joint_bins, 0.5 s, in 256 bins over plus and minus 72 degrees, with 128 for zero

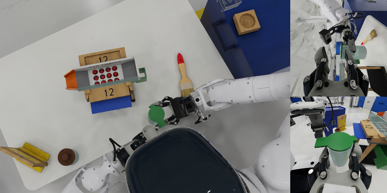R joints -4 -23 -32 -110 -44 -16 -37, 307 -80 226, 23 97 -10, 97 -23 0, 63. L joints 36 -35 -6 -120 135 17 13, 256 -48 282, 11 -99 0, 0 0 -100, 49. Camera 195 26 1299, 17 -11 -98, -52 -85 0

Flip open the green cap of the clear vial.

128 128 128 128 128 128 128 48 126 121 127 128 127 122 124 111
